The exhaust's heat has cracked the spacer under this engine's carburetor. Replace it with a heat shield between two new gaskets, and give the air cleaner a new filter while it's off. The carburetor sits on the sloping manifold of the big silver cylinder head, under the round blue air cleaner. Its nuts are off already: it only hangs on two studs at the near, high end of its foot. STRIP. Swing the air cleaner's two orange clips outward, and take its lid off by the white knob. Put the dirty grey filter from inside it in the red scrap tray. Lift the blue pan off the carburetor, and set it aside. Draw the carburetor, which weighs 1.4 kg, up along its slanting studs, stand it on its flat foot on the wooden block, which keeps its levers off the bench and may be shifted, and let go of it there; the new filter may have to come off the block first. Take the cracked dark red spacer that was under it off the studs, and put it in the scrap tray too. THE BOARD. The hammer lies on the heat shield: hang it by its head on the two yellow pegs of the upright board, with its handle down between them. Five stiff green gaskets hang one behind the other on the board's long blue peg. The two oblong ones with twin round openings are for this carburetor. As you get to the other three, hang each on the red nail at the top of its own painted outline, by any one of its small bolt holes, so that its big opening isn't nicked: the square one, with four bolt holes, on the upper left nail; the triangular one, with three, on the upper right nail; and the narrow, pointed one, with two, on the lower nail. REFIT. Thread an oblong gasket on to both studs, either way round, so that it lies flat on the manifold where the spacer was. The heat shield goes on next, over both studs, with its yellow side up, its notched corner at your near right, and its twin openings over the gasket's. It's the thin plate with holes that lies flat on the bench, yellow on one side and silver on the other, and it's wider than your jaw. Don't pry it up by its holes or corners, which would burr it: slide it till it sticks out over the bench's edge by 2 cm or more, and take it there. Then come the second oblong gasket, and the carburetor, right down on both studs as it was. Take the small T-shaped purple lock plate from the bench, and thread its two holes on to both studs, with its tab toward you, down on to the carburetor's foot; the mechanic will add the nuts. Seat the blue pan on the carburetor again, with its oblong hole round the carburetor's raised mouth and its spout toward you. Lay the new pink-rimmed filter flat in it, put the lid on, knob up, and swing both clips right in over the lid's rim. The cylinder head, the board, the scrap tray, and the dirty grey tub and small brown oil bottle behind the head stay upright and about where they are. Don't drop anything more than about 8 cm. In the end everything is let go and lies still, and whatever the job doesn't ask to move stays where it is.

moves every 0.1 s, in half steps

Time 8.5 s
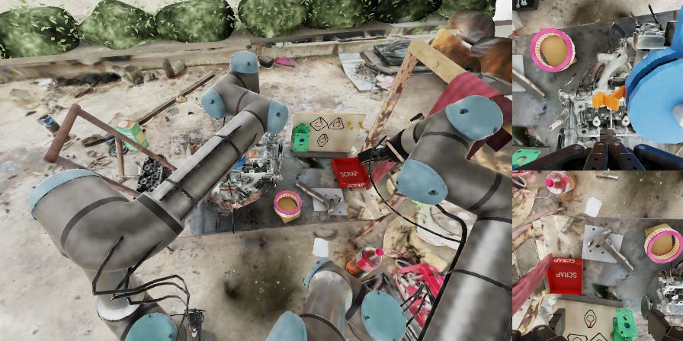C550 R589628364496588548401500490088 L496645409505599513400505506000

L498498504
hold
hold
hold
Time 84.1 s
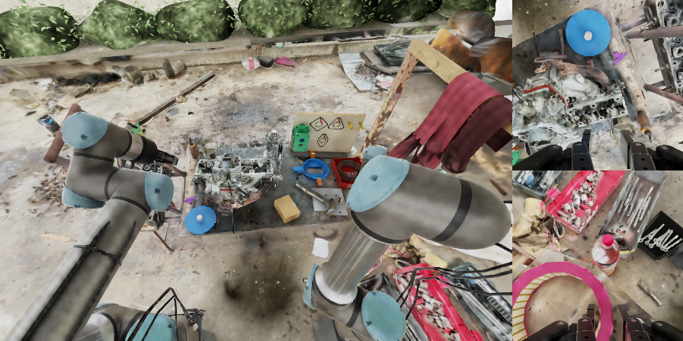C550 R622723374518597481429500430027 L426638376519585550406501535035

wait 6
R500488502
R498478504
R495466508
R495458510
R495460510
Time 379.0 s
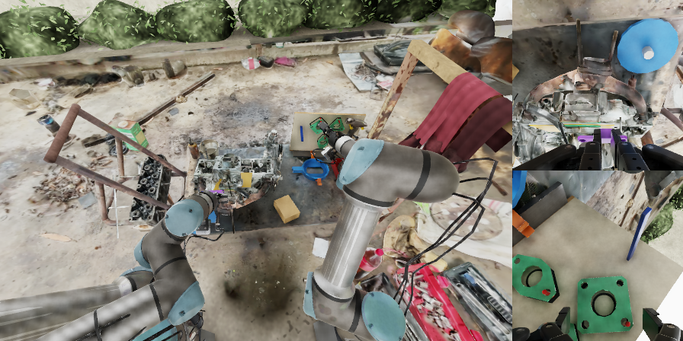C550 R579676459478532592435425511079 L459669361501573568400502500014

L512498501
L512496501
L512496501
L510496501
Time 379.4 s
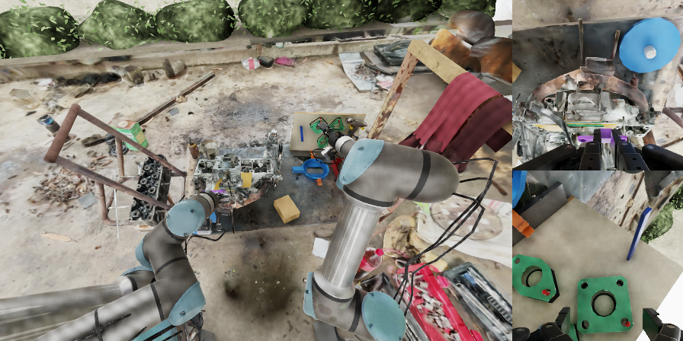C550 R579676459478532592435425511079 L460669361502573568400502501014

L510498501498502500490
L510498501
L510498501
L510498501
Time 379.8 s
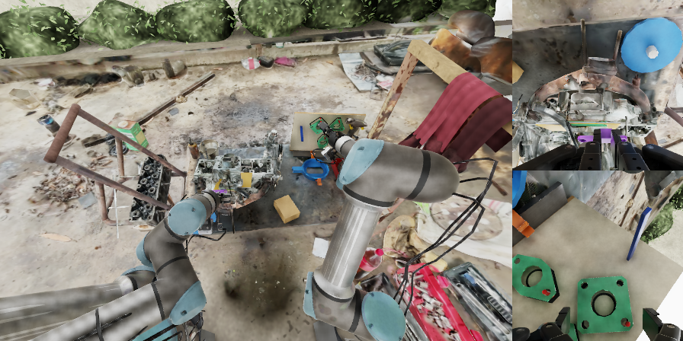C550 R579676459478532592435425511079 L462669361502574568400502501014

L508498501
L508498501
L510498501
L508500501
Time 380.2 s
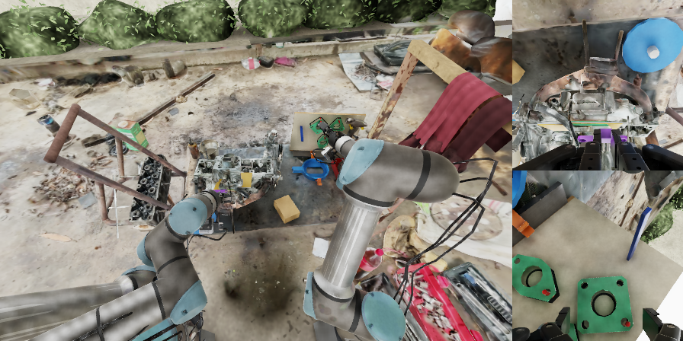C550 R579676459478532592435425511079 L462668361503574567400502502014

L506500501
hold
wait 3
L501504512
L502508520498502500490
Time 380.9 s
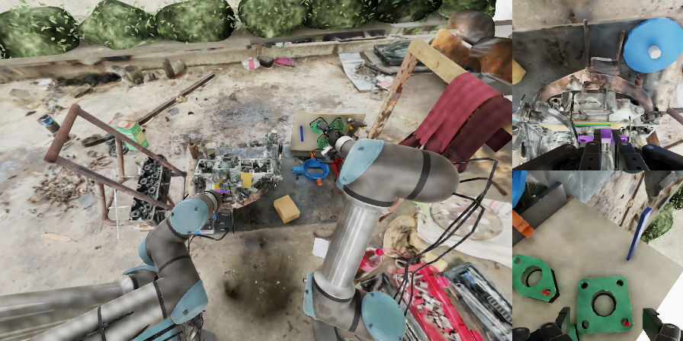C550 R579676459478532592435425511079 L463669361502574567400502502014

L503512530
L503514534496502500490
L503516536494502499490
L501512528
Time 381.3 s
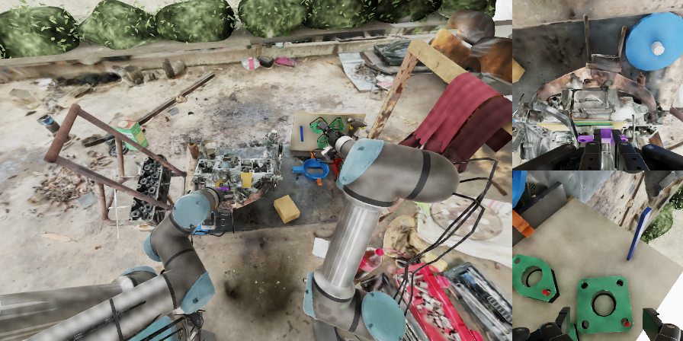C550 R579676459478532592435425511079 L464670365503575566400502503014

L503512526
L506510525
L508510525
L508510523
